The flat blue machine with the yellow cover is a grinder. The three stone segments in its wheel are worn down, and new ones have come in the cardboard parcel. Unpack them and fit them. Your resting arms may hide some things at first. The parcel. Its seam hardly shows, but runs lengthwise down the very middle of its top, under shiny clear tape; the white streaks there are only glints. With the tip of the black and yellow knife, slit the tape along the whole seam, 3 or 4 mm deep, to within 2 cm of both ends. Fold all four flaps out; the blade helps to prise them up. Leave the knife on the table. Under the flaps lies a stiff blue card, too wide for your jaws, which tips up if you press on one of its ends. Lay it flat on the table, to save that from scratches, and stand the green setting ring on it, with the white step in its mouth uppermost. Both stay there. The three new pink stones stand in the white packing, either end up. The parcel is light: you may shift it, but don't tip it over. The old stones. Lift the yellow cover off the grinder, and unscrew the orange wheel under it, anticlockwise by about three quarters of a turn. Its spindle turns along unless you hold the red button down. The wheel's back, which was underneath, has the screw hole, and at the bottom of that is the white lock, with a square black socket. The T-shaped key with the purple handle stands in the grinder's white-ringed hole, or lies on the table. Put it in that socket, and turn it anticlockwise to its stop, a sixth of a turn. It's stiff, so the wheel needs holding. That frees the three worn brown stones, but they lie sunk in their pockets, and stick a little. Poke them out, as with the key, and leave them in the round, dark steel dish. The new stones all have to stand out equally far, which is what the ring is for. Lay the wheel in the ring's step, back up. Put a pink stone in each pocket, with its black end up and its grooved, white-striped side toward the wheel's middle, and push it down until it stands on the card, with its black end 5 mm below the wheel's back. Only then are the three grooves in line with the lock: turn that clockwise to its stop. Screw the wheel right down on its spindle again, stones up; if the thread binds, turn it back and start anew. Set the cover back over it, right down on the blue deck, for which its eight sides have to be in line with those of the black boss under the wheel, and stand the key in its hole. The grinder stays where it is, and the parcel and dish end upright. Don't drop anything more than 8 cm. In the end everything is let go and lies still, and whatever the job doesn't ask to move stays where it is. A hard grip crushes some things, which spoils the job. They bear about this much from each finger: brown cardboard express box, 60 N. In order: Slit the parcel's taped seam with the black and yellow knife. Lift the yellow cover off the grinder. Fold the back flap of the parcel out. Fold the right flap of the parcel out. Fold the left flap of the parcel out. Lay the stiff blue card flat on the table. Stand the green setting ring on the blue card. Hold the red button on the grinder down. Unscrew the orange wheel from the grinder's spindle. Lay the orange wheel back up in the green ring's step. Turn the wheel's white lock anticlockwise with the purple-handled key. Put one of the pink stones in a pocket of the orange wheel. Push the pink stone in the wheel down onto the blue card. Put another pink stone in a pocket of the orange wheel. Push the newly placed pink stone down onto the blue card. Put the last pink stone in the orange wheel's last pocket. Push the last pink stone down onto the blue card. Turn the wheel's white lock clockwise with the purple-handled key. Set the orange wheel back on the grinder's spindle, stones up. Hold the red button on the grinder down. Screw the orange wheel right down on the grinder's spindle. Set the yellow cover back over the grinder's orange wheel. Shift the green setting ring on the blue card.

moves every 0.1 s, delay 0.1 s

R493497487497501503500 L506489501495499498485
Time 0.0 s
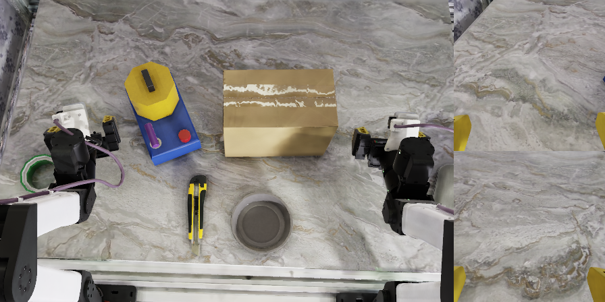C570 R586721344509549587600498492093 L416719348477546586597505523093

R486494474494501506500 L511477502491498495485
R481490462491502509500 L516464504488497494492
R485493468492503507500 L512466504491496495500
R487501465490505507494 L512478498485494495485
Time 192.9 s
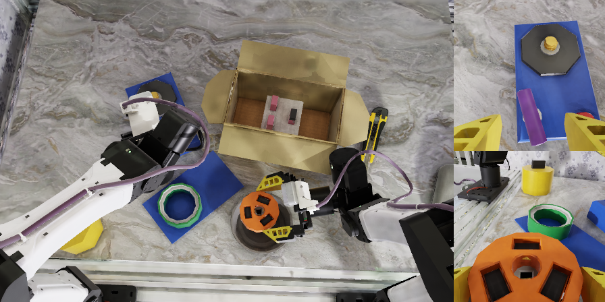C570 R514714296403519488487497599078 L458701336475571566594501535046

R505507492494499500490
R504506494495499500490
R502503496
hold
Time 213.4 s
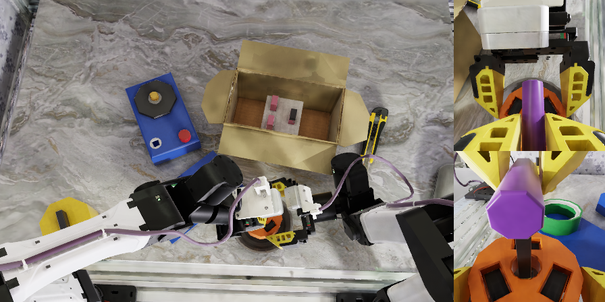C570 R516717293403519486487503599078 L516700294569571511515501401015

L499496499
L499497499
L499497499
L500498499
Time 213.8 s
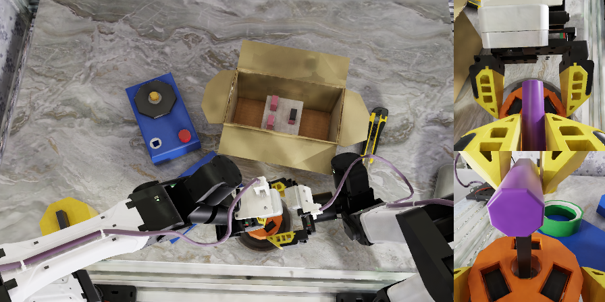C570 R516716293403518486486502599078 L516700293570571511514501401015

L500498499
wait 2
L501498501500492499490
L503498501500485499490
L501500502500478500490
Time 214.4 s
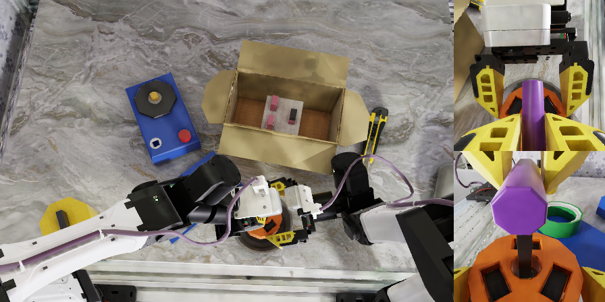C570 R516716293403518485485502599078 L515700294570571512517500401015

R500502501 L501502501499475501490
R500502501 L500503501499472500490
R500502502 L498504501498471500490
R500502502 L497505501498471501490
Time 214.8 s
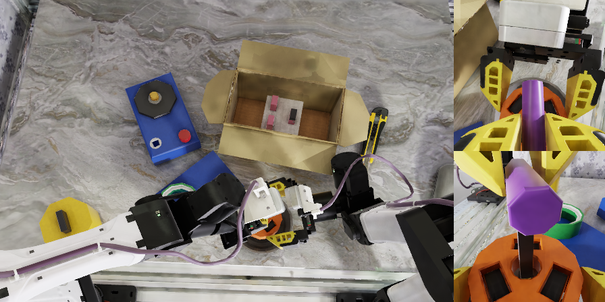C570 R516716293403517485485502599078 L516699293565571526536501407015

R500502501 L496506501498471501490
R500502502 L496506501498470502490
R500503502 L495507501498470502490
R500503502 L496507501498469503490
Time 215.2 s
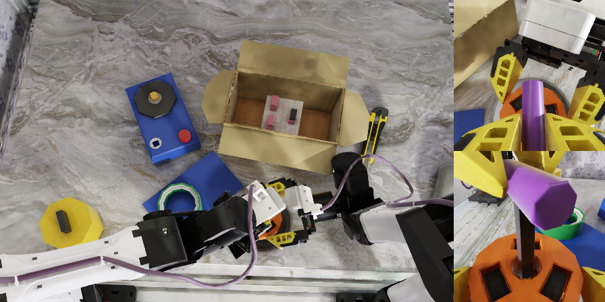C570 R516715293403517484484502599078 L515699293558570541558500418015

R500503502 L496506501498470503490
R500502502 L496506501498470503490
R500502502 L494507500499470503490
R500502502 L494506500499470503490
